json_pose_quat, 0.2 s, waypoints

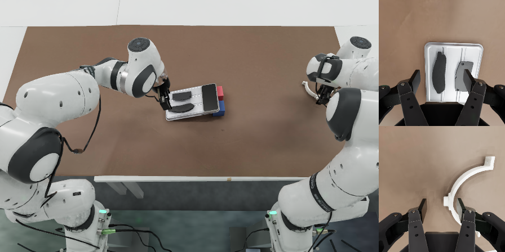R 487 -583 30, -1 0 -100, 96 -28 -1, 54. L 430 78 101, 1 -18 -98, 99 12 -2, 73. Camera -154 -19 1092, 43 1 -90, 0 -100 -1
{"right": {"position": [0.487, -0.583, 0.030], "rotation": [0.004, -0.800, -0.600, 0.004], "gripper": 0.054}, "left": {"position": [0.430, 0.078, 0.101], "rotation": [0.062, 0.661, 0.745, -0.065], "gripper": 0.073}}

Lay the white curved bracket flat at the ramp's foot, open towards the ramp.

{"right": {"position": [0.497, -0.585, 0.019], "rotation": [0.002, -0.802, -0.598, 0.001], "gripper": 0.014}, "left": {"position": [0.412, 0.174, 0.129], "rotation": [0.042, 0.649, 0.758, -0.042], "gripper": 0.076}}
